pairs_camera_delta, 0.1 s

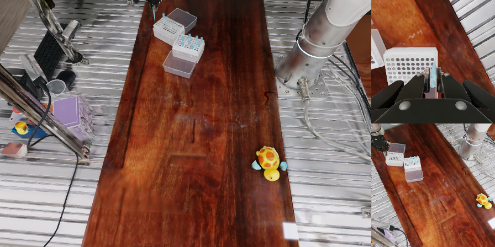R -129 -473 861, 1 45 89, -80 -53 28, 9. Camera 691, 0 -45 -89

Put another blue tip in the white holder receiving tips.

position x=+2 y=+2 z=+3 rotation rx=+0.0 ry=+0.1 rz=+0.0 grip=-9
